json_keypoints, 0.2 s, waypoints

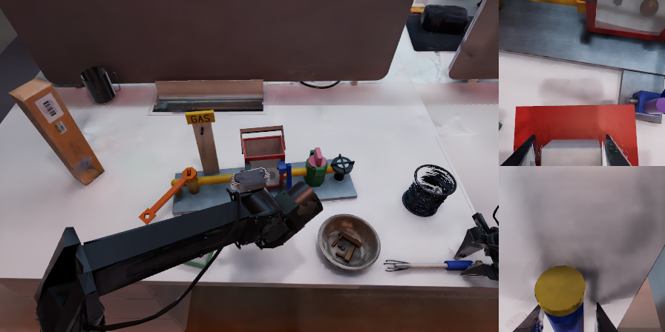R 297 -420 15, 0 37 -93, -100 -4 -1, 30. L 346 30 106, 58 19 -80, 33 -95 1, 36. Camera 0 1 707, 63 7 -77, 6 -100 -4
{"right": {"points": [297.6, -463.9, 126.5, 322.4, -418.9, 15.1, 272.0, -421.1, 14.5]}, "left": {"points": [276.7, 7.1, 201.5, 354.9, 3.4, 106.3, 336.7, 56.3, 105.7]}}

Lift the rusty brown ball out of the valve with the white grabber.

{"right": {"points": [298.6, -463.7, 124.5, 311.4, -419.3, 12.8, 283.4, -420.5, 12.7]}, "left": {"points": [255.9, 8.1, 151.0, 329.0, 12.8, 53.4, 312.4, 53.8, 53.0]}}
